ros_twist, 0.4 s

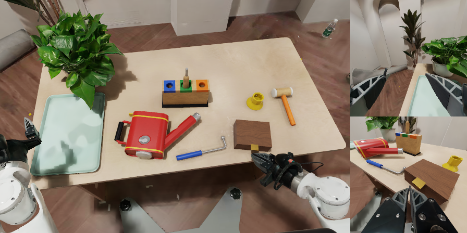R 332 -240 40, 69 49 -53, 58 -81 0, 0. L 432 518 213, 91 36 -19, 34 -93 -12, 82. Camera 93 63 817, 48 -4 -88, -8 -100 0

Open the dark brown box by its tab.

right_twist: {linear: {x: 0.045, y: -0.005, z: 0.007}, angular: {x: -0.01, y: 0.02, z: -0.02}}
right_gripper: {position: 0.000}
left_twist: {linear: {x: 0.000, y: 0.000, z: 0.000}, angular: {x: 0.00, y: 0.00, z: 0.00}}
left_gripper: {position: 0.082}
